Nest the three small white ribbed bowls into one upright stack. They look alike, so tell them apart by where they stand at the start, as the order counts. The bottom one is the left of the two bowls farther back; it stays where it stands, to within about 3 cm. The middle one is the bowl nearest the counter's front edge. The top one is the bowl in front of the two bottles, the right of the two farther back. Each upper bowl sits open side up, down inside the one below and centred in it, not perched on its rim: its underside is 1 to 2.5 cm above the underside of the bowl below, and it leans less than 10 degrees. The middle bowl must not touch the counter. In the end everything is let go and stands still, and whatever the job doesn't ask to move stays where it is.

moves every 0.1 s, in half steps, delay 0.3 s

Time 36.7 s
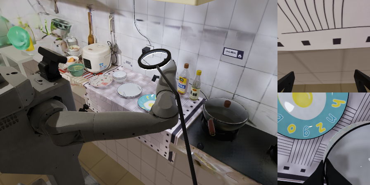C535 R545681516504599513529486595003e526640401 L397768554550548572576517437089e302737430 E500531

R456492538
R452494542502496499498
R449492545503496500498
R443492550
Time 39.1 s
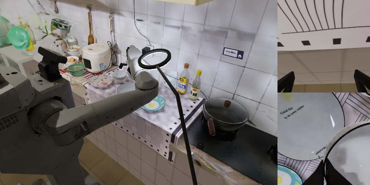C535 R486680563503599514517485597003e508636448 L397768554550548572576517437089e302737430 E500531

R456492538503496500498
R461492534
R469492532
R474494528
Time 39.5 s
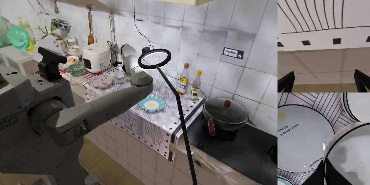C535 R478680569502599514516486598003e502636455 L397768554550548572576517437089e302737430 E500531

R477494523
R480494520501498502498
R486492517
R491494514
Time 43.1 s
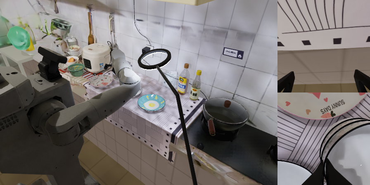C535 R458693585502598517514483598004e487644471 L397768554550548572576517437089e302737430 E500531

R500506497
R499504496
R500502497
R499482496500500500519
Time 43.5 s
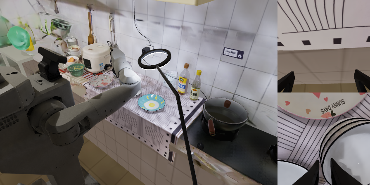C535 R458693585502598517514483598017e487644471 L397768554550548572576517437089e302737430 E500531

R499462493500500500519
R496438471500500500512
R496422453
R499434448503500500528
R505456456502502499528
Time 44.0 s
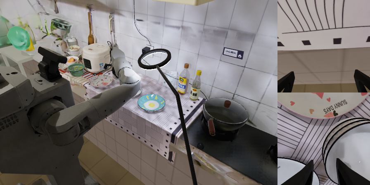C535 R457690583502599516513484598034e488643470 L397768554550548572576517437089e302737430 E500531

R505480475500502500517
R501498489
R497502497
R496502498
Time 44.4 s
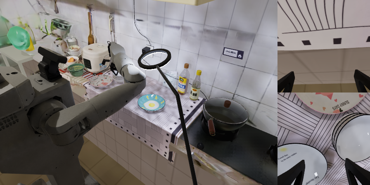C535 R457678575502598517514482597061e494636465 L397768554550548572576517437089e302737430 E500531

hold
hold
hold
hold
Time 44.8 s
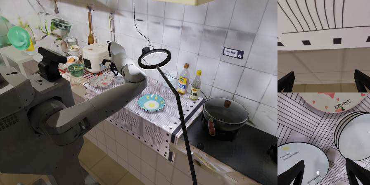C535 R457678574502598517514483598062e495636464 L397768554550548572576517437089e302737430 E500531

hold
hold
hold
hold
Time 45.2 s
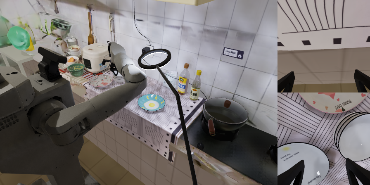C535 R457678574502599517514483598062e495636464 L397768554550548572576517437089e302737430 E500531

hold
hold
hold
hold
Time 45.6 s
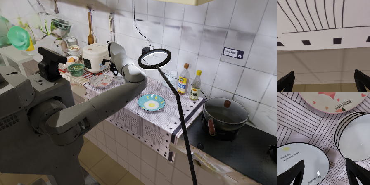C535 R457678574502599517514483598062e495636464 L397768554550548572576517437089e302737430 E500531

done
